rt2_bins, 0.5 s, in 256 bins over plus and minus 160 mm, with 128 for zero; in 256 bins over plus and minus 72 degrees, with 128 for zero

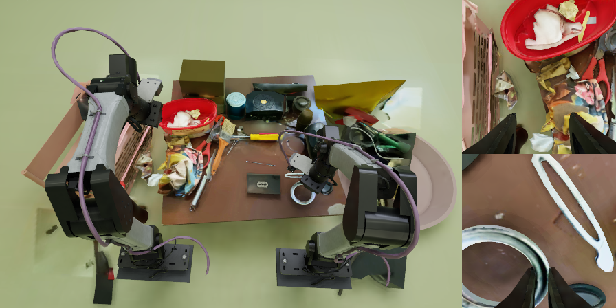R 239 -238 37, 4 5 -100, 81 -58 0, 9. L 359 255 214, 42 -7 -91, -18 -98 -1, 39. Camera -107 9 850, 48 1 -87, 4 -100 0

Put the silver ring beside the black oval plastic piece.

0 128 128 128 128 128 128 241 128 128 128 128 128 128 141
